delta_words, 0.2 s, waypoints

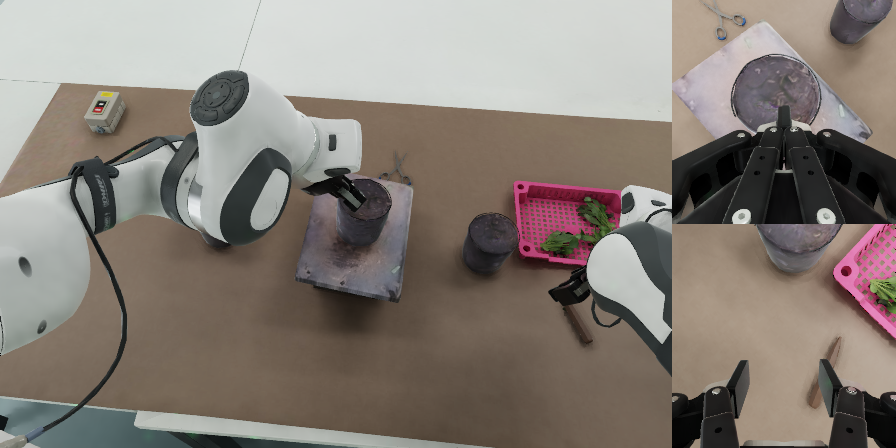R 373 715 346, -17 97 20, 81 3 58, 56. L 24 630 469, 42 86 27, 61 -5 -79, 0. Camera 864, -1 84 55, 100 1 0

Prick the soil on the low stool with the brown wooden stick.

R right 45 down 24 near 17 tipnear 3 cw 9 tipright 4 open 1 L left 4 up 1 tipaway 2 ccw 4 tipleft 2 open 1
